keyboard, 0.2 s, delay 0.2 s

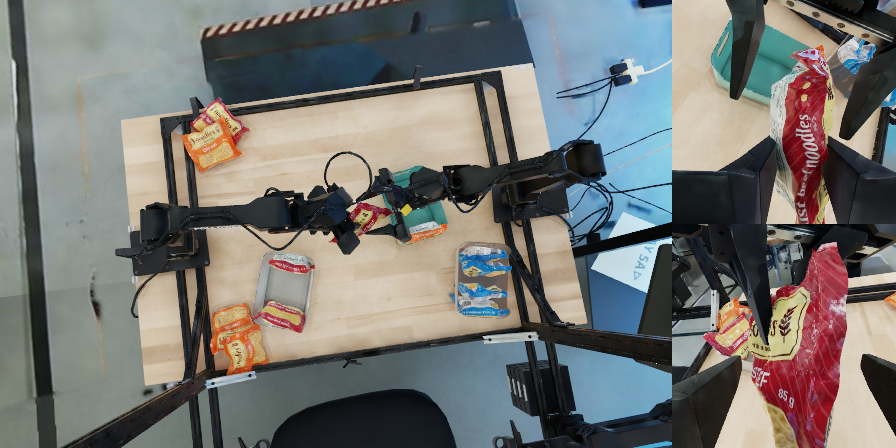R 72 1206 200, -88 37 -29, -24 18 95, 79. L 41 1194 185, 67 74 6, 49 -37 -79, 25. Camera 1448, 0 99 15, 100 0 0

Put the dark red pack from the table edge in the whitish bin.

R> d4 r2 w2 L> a3 r6 x25
